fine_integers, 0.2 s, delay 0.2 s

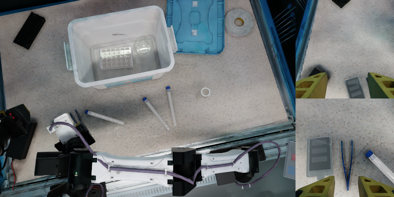R 217 259 97, 59 26 -77, 34 -94 -6, 24. L 290 374 232, 67 9 -74, 14 -99 0, 44. Camera 172 13 761, 15 -3 -99, -20 -98 0
21742,25926,9678,-27617,-4495,-9859,2364,29023,37392,23186,-28811,-1983,-11106,4386

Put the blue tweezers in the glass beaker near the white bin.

21077,25914,7989,-27964,-4899,-10039,2468,29025,37393,23193,-28809,-1982,-11137,4436
